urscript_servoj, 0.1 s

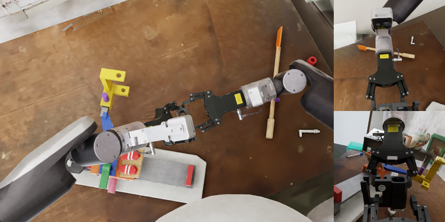R joints 4 58 -30 -85 44 -38 61, 339 -155 140, 14 99 -7, 96 -12 27, 59. L joints -75 32 95 -108 -42 25 -22, 329 -120 167, 4 -77 -64, -95 17 -28, 59. Camera 154 5 979, 25 -12 -96, -44 -90 0
servoj([0.0775, 1.0052, -0.5297, -1.4856, 0.7721, -0.6595, 1.0655]) # right
rq_move(39) # right
servoj([-1.3082, 0.5596, 1.6537, -1.8763, -0.7332, 0.4414, -0.3927]) # left
rq_move(40) # left

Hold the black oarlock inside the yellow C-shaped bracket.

servoj([0.0856, 1.0001, -0.5396, -1.4993, 0.7571, -0.6516, 1.0497]) # right
rq_move(35) # right
rq_move(191) # left
